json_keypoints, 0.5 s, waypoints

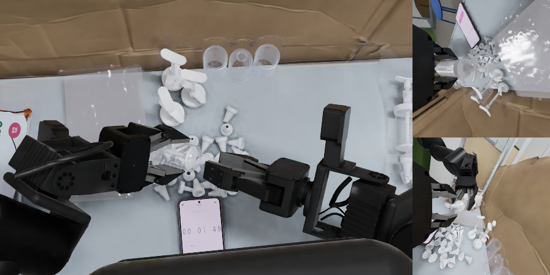R 256 -15 182, 39 87 -31, 35 -45 -82, 42. L 284 49 158, 13 -71 -69, 88 -24 41, 41. Camera 162 13 920, 18 -1 -98, -8 -100 0
{"right": {"points": [209.6, -119.5, 219.0, 245.0, -1.3, 207.5, 266.7, -28.9, 156.4]}, "left": {"points": [268.7, 133.8, 241.1, 311.2, 41.5, 170.4, 257.6, 56.3, 145.3]}}

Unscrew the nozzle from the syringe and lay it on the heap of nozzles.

{"right": {"points": [217.0, -105.9, 214.5, 252.7, 11.3, 200.2, 272.3, -14.2, 153.3]}, "left": {"points": [268.6, 133.9, 241.0, 293.1, 46.5, 161.9, 275.5, 51.3, 153.6]}}
